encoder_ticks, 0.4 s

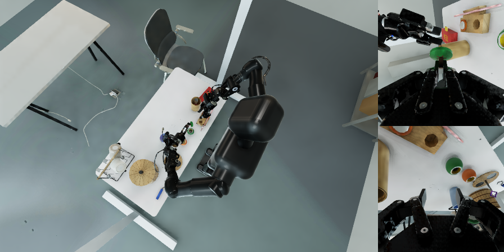R joints 78 -56 -27 109 -83 7 0, 307 -163 165, 30 55 -78, -66 71 25, 57. L joints -50 24 -12 -73 49 -33 -17, 334 -33 208, 6 -94 -33, 11 33 -94, 10. Camera 147 261 1297, 16 -25 -95, -85 -53 0
2936,1409,1746,3290,1100,2129,2048,57,1477,2315,1906,1215,2602,1677,1853,10

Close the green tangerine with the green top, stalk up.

2971,1502,1734,3245,1201,2282,1931,58,1427,2316,1938,1149,2722,1744,1929,7
